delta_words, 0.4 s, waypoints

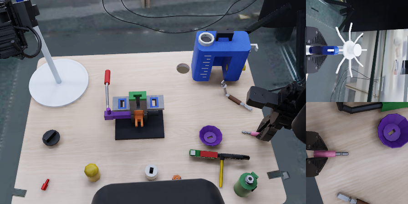R 349 888 442, -13 99 3, 25 0 97, 14. L -330 541 618, -24 58 77, 95 -1 31, 16. Camera 906, 0 84 54, 100 0 0

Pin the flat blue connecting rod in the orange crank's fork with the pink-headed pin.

R right 0 tipaway 0 close 14 L right 3 up 8 near 9 tipnear 4 tipright 2 close 16
